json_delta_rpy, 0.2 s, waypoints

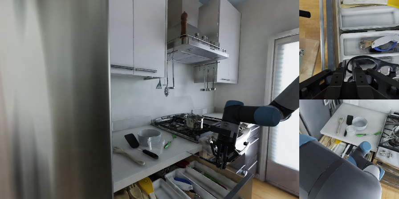R 321 232 43, -8 35 -93, 98 20 -1, 12. Camera -65 718 379, 94 -34 -7, -34 -94 0

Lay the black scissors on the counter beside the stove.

{"arm": {"position": {"x": 0.6, "y": -1.3, "z": 23.6}, "rotation": {"roll": -0.1, "pitch": -0.2, "yaw": -0.1}, "grip": 0.00}}
